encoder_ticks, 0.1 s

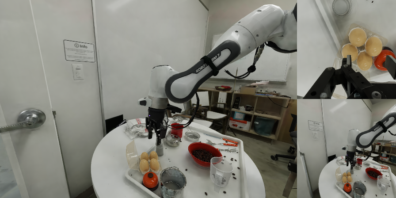R joints 0 60 21 -76 -20 135 -49, 711 212 148, 2 8 -100, -96 28 1, 60. Camera 411 615 480, 62 -74 -25, -76 -64 2
2048,2733,2285,1186,1825,3585,1488,60

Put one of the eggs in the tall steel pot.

2066,2784,2275,1262,1778,3531,1361,60
